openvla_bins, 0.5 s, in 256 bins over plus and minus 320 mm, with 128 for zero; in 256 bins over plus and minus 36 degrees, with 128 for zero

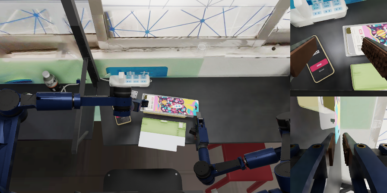R 271 99 1204, 4 -73 68, 5 -68 -73, 12. L -44 14 1154, 12 -13 98, 97 21 -9, 69. Camera 1183, 2 -46 -89

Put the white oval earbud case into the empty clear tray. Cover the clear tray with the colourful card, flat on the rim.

131 131 133 129 128 128 75 128 128 128 128 128 128 238
